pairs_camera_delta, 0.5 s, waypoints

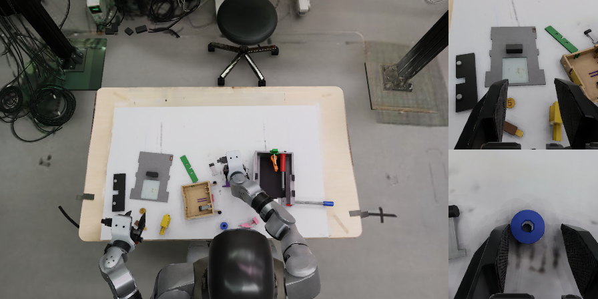R 30 58 1139, -11 -35 93, 98 -18 5, 42. L -259 192 927, 15 -60 79, 99 14 -7, 39. Camera 1115, 1 -31 -95

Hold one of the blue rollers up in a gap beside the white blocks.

R: position x=-12 y=-4 z=-6 rotation rx=+1.2 ry=-0.7 rz=-1.6 grip=+1 | L: position x=+0 y=+0 z=+0 rotation rx=-0.1 ry=+0.0 rz=+0.0 grip=+1
